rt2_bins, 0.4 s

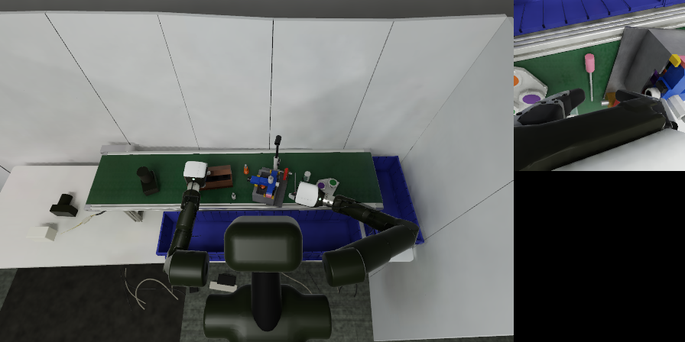R 383 -158 120, 49 17 -85, 8 97 24, 35, tips -6 120 172, -8 174 178, -15 118 112, -34 121 109, -54 124 107. L 487 274 118, 29 -4 -96, 95 -13 29, 53, tips 6 118 171, 9 190 173, 20 125 109, 38 127 108, 58 129 106. Camera -161 9 1270, 51 2 -86, -1 -100 -2

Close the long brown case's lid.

0 128 128 128 128 128 128 156 128 128 128 128 128 128 128 128 128 128 128 128 128 128 128 113 127 107 129 128 127 106 128 128 128 128 128 128 128 128 128 128 128 128 128 128 128
